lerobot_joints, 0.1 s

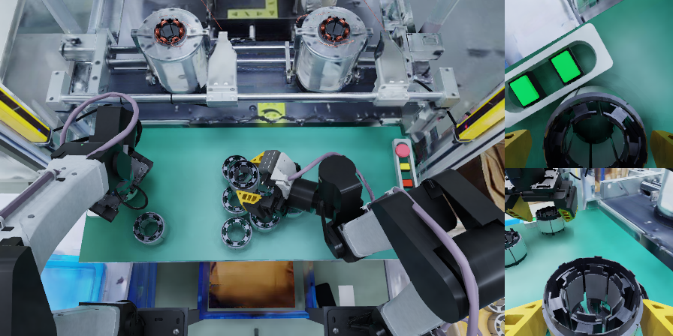R joints 23 104 18 67 -43 -13, 270 11 76, 36 90 -24, 93 -38 -2, 60. L joints -2 88 45 -38 -17 -61, 269 271 37, 16 29 -94, 87 -49 0, 81. Camera 52 6 722, 35 0 -94, -1 -100 0
{"right_j1.pos": 23.5, "right_j2.pos": 104.4, "right_j3.pos": 17.6, "right_j4.pos": 66.7, "right_j5.pos": -42.7, "right_j6.pos": -13.1, "right_grip.pos": 64, "left_j1.pos": -2.1, "left_j2.pos": 87.8, "left_j3.pos": 44.6, "left_j4.pos": -37.6, "left_j5.pos": -16.7, "left_j6.pos": -61.1, "left_grip.pos": 86}

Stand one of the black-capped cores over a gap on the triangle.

{"right_j1.pos": 23.6, "right_j2.pos": 105.0, "right_j3.pos": 17.0, "right_j4.pos": 68.4, "right_j5.pos": -42.2, "right_j6.pos": -13.6, "right_grip.pos": 26, "left_j1.pos": -1.5, "left_j2.pos": 88.2, "left_j3.pos": 44.7, "left_j4.pos": -36.7, "left_j5.pos": -16.4, "left_j6.pos": -59.5, "left_grip.pos": 81}
